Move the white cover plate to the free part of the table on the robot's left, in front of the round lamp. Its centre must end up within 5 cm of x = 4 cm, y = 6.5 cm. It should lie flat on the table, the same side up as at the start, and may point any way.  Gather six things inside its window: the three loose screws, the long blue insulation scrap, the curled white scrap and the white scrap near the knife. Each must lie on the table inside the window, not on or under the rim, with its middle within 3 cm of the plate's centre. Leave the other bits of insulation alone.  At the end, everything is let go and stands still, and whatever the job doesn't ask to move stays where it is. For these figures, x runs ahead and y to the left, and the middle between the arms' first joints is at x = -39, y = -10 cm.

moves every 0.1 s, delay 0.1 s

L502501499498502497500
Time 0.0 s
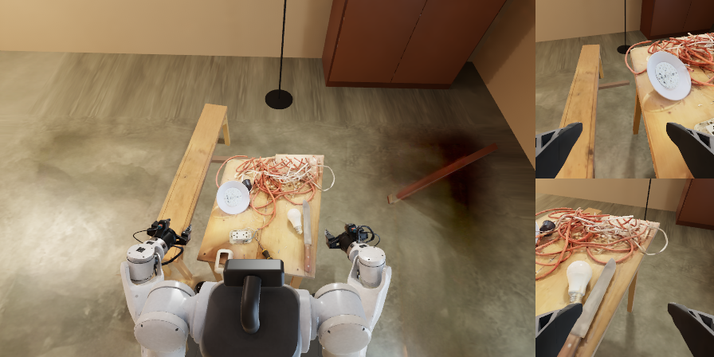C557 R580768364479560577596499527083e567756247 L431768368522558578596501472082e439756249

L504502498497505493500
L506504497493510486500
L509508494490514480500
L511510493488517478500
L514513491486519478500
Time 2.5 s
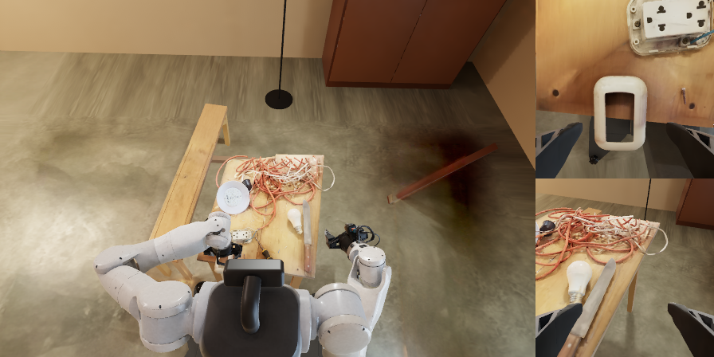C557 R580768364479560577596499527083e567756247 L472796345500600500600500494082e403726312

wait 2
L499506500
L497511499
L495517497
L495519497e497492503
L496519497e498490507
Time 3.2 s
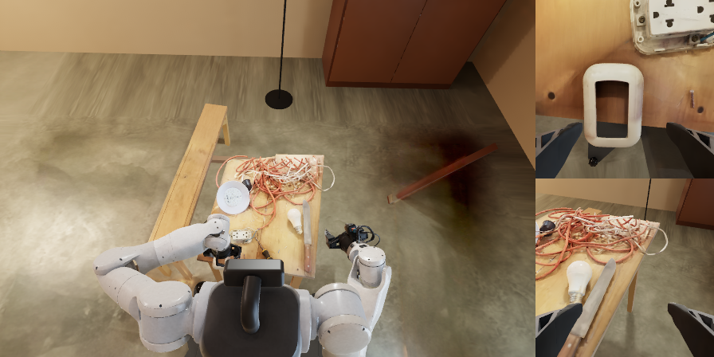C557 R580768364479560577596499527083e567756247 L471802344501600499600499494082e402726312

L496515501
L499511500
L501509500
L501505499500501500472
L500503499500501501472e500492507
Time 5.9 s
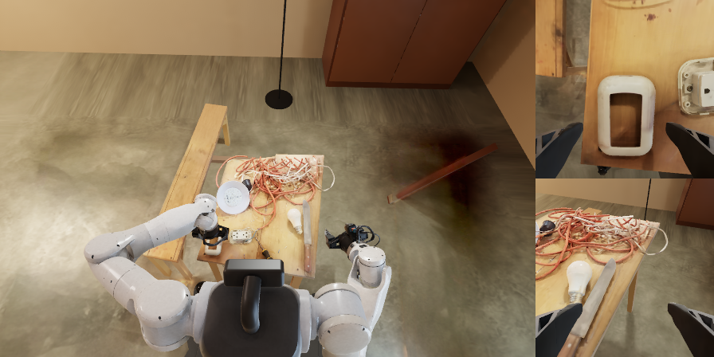C557 R580768364479560577596499527083e567756247 L458801364500600500600500493082e400715317

L500516499
L499514499
L500511499e503499504
L500508499e502498504
L500503502500500501473
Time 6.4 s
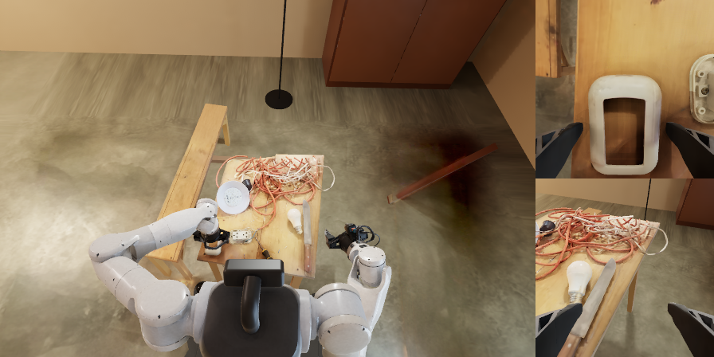C557 R580768364479560577596499527083e567756247 L458807363500600500600500492082e402716318

L500501501500500500473
L500500500500500500484
L499500500500500500491
L499500500500500500491
L499500500500500500491
L499493500
L499485500
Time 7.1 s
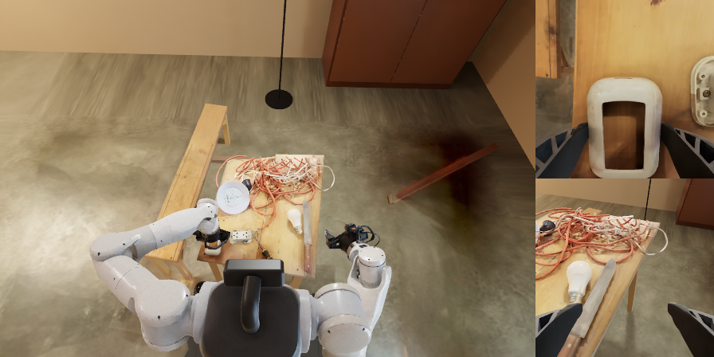C557 R580768364479560577596499527083e567756247 L458807363500600500600500492064e402716319

L503475514500499500490
L506470527501498500490
L509482543501496500490
L510498549500495500490
L506509536500496500490
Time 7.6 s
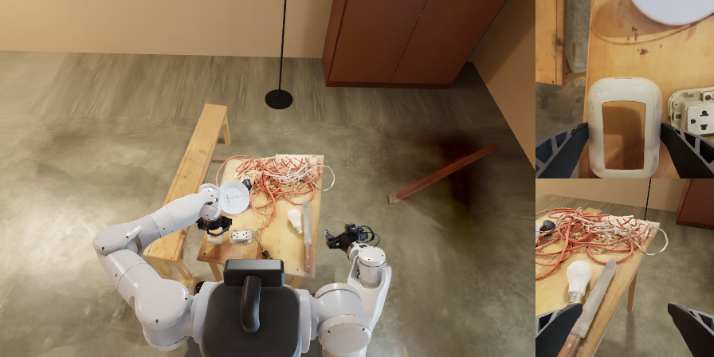C557 R580768364479560577596499527083e567756247 L462798377500600499600500496064e406713325

L501512521
L500509507e506497506
L501503502e502494504
hold
hold
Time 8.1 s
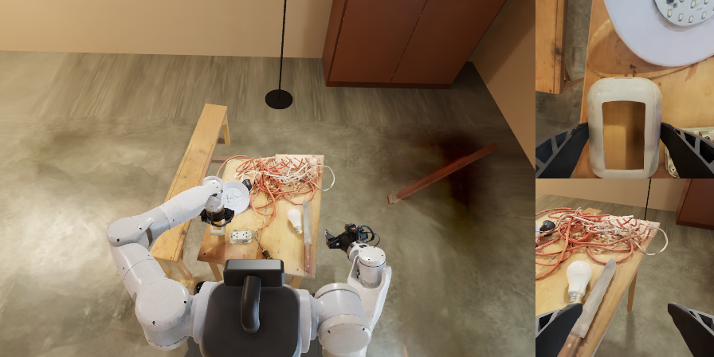C557 R580768364479560577596499527083e567756247 L462801382500600500600500498064e412714330

hold
hold
L501505500
L500511500
L499514499
L499513499
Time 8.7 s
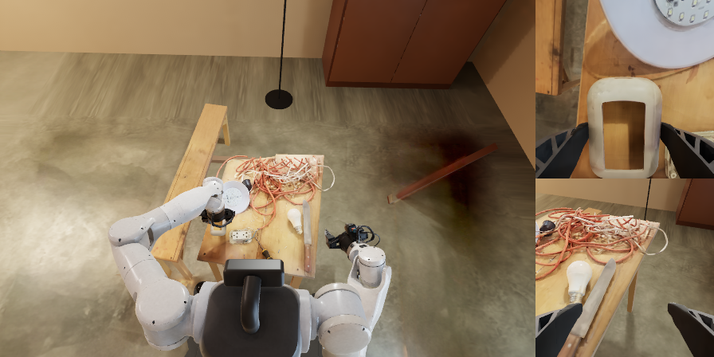C557 R580768364479560577596499527083e567756247 L462804383500600500600500498064e413715330

L500509499
L500506499
L500503500500500500514
L500502500500500500513
L499502499500500500509
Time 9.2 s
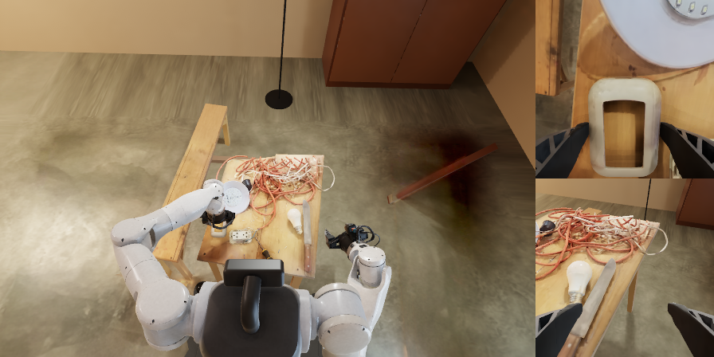C557 R580768364479560577596499527083e567756247 L462807383500600500600500498075e413716330

hold
Le500496502
Le500496502
hold
hold
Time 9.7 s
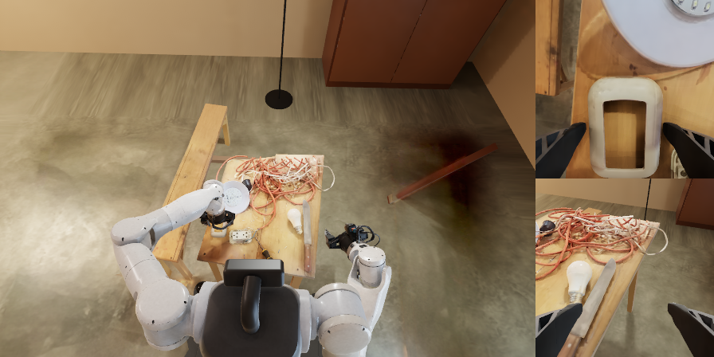C557 R580768364479560577596499527083e567756247 L462807382500600500600500498076e413715330

L500493500
L500485500
L508477492501499500460
L517473483501497500460
L532478468500496500460
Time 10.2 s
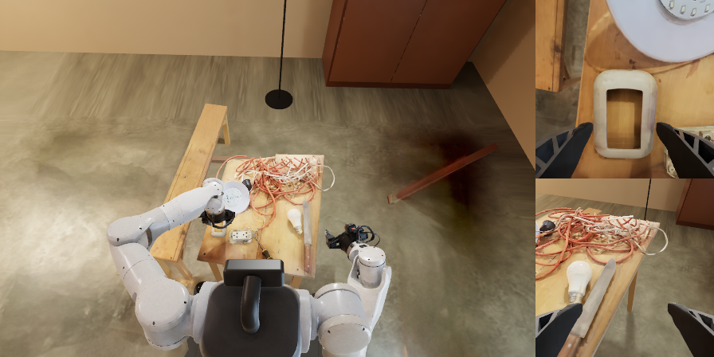C557 R580768364479560577596499527083e567756247 L465800379500600500600500501043e412713330

L540484458500495500472
L545494451500495499484
L545501450500495499494
L540510453499495500500e515504510
L536515458499496500500e518504512
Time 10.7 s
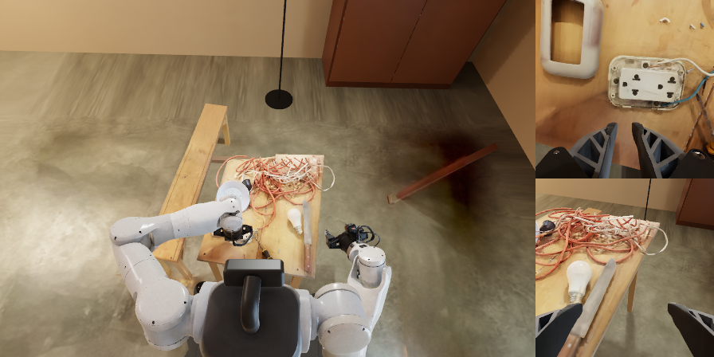C557 R580768364479560577596499527083e567756247 L485797356500600500599500513015e414715331

L522514474
L513513485500499499500
L505508494
L502503497e503495504
Le502493504
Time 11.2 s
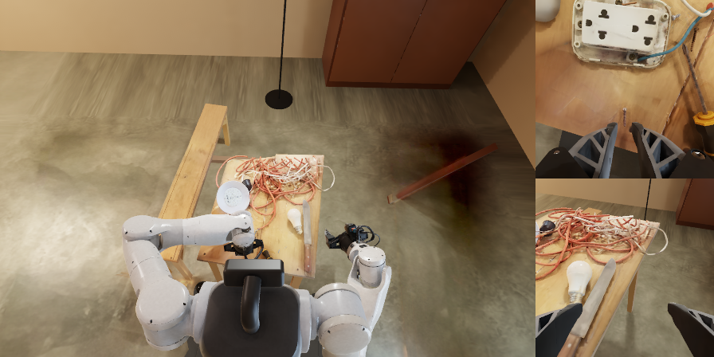C557 R580768364479560577596499527083e567756247 L491802348500600500599500516015e419717333

hold
hold
hold
L500503500
L500505500
L499506500
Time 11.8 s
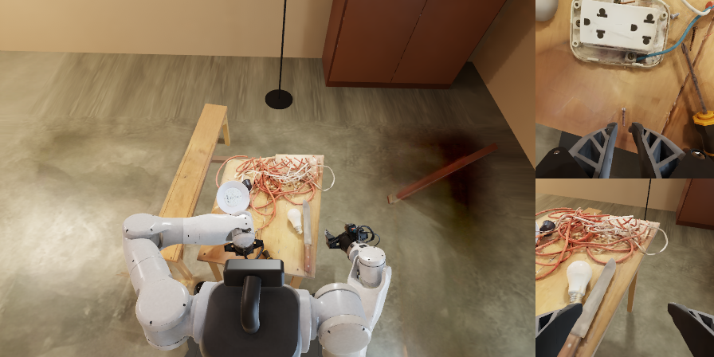C557 R580768364479560577596499527083e567756247 L492803348500600500599500516015e419715334

L499504500e503492505
L499504501e504490506
L499504503
L499506500
L499504500
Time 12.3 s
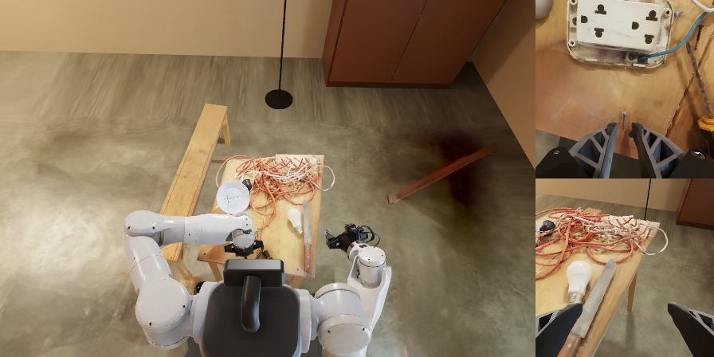C557 R580768364479560577596499527083e567756247 L491805348500600500599500516015e420714335

L499504500
L499505501
L499506500e504496504
L500505500e504496504
L499503502
